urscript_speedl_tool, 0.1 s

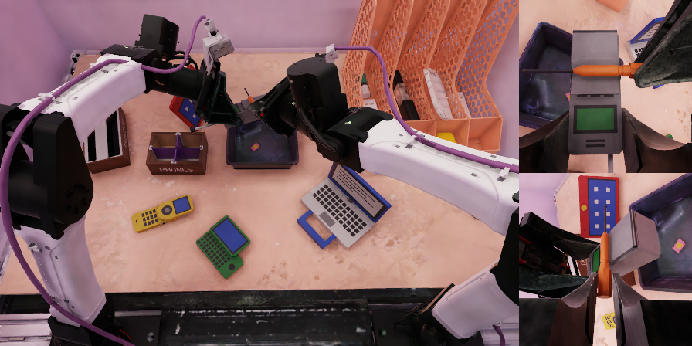R 0 506 424, -41 48 77, 62 77 -15, 13. L -51 545 443, 90 43 7, 25 -39 -89, 46. Camera 701, 0 88 48, 100 0 0

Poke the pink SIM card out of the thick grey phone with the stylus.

speedl(in_tool([0.016, -0.024, -0.009, -0.04, -0.03, 0.01]), a=5) # right
rq_move(255) # right
speedl(in_tool([-0.064, 0.046, -0.056, 0.14, 0.00, 0.10]), a=5) # left
rq_move(255) # left
